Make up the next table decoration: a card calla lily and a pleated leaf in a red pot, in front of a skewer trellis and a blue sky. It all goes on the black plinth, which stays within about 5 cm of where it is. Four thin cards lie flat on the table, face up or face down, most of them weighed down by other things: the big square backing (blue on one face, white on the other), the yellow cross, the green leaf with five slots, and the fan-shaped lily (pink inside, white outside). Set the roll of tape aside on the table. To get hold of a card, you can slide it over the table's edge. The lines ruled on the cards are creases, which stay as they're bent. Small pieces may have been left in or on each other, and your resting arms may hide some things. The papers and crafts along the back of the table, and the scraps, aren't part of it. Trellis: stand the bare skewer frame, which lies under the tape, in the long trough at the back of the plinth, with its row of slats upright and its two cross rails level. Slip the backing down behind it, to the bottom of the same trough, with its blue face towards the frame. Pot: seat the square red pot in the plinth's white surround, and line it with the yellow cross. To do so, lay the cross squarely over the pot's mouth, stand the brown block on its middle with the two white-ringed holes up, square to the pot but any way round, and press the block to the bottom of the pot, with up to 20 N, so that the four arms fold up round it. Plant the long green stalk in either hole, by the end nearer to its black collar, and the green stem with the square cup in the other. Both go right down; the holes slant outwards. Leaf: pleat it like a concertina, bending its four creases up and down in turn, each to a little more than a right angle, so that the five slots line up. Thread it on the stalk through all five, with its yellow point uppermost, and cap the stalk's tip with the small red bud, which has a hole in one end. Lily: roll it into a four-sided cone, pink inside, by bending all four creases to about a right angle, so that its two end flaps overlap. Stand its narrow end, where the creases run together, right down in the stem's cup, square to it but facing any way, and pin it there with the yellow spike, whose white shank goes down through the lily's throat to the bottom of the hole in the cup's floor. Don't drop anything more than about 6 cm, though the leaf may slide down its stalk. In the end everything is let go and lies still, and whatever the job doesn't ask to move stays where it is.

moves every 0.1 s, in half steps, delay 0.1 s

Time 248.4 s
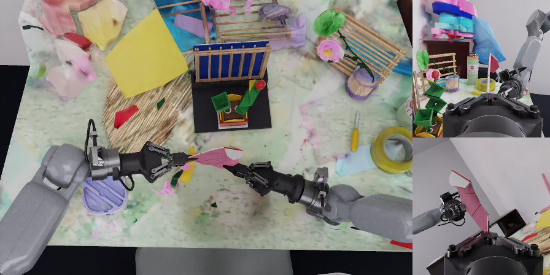C574 R513786316406484529516554583002e635727264 L499768316597521515515499401002e391736225

R502496518470522503498 L514494497527496509498e500504478
R504494522470522501498e521496464 L516496499530496507498e504510476
R507492529470524501498e522496462 L518496502532496505498
R509490531476524502498 L518498504534498503498
R507490533482524502498 L516500505536500503498
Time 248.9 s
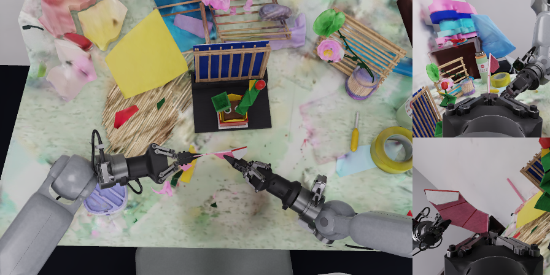C574 R513785322414492551530573561002e639726259 L502767318594523526519528406002e390736221

R504492522490514501498 L510498501520500500498
R501496506 L507498495
R502500504500500502514 L507498495
R502500504500500502508 L505498494
R500500504500500500505 L505500494
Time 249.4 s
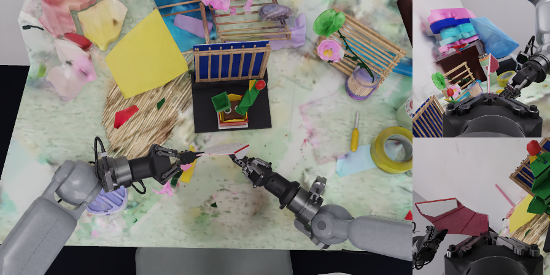C574 R514784326419495558534577554006e640725258 L503767319594520529519539410002e390737220

L504500496
hold
hold
R511502493
R521502486
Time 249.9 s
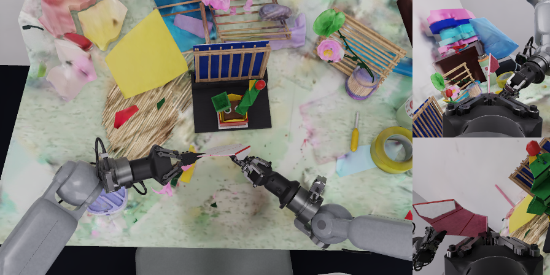C574 R514784325418495558533577554008e640725257 L503767318594520529519539410002e391738220

R526504484e515498471
R517504490e511504471
R515504491
R513502489
R513502489
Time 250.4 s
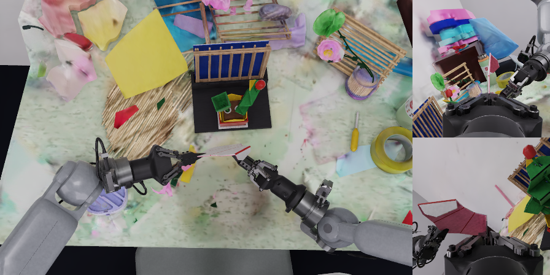C574 R518784323418495558534577554008e642725253 L503767318594520529519539410002e391738220

R513500491
R513502493
R511502493e506502478
R511502493e506504476
R509504495
